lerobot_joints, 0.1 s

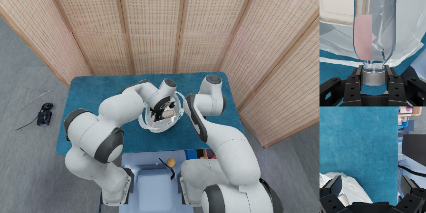R joints 0 -39 0 -155 0 113 45, 322 -253 286, -5 0 -100, -100 0 5, 85. L joints -38 -1 1 -134 8 117 -28, 357 14 182, -15 27 -95, -85 -52 -1, 29. Camera -134 -8 1198, 49 -1 -87, 0 -100 2
{"right_j1.pos": -0.5, "right_j2.pos": -39.5, "right_j3.pos": 0.3, "right_j4.pos": -154.5, "right_j5.pos": -0.2, "right_j6.pos": 112.5, "right_j7.pos": 44.7, "right_grip.pos": 100, "left_j1.pos": -37.6, "left_j2.pos": -0.5, "left_j3.pos": 0.5, "left_j4.pos": -134.0, "left_j5.pos": 7.8, "left_j6.pos": 116.8, "left_j7.pos": -28.3, "left_grip.pos": 34}

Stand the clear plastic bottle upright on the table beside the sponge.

{"right_j1.pos": -0.5, "right_j2.pos": -39.5, "right_j3.pos": 0.3, "right_j4.pos": -154.5, "right_j5.pos": -0.2, "right_j6.pos": 112.5, "right_j7.pos": 44.7, "right_grip.pos": 100, "left_j1.pos": -38.4, "left_j2.pos": 0.0, "left_j3.pos": -0.3, "left_j4.pos": -122.7, "left_j5.pos": 19.0, "left_j6.pos": 94.4, "left_j7.pos": -24.2, "left_grip.pos": 0}
